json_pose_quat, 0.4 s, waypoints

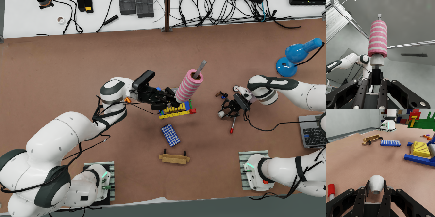R 339 -323 41, -43 74 -51, 86 50 0, 36. L 353 9 508, -39 -81 44, -67 58 47, 23. Camera 237 72 1203, 14 -1 -99, -7 -100 0
{"right": {"position": [0.339, -0.323, 0.041], "rotation": [0.431, -0.433, -0.752, -0.247], "gripper": 0.036}, "left": {"position": [0.353, 0.009, 0.508], "rotation": [0.814, 0.394, -0.355, 0.238], "gripper": 0.023}}

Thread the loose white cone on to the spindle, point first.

{"right": {"position": [0.341, -0.323, 0.021], "rotation": [0.443, -0.430, -0.748, -0.244], "gripper": 0.000}, "left": {"gripper": 0.000}}
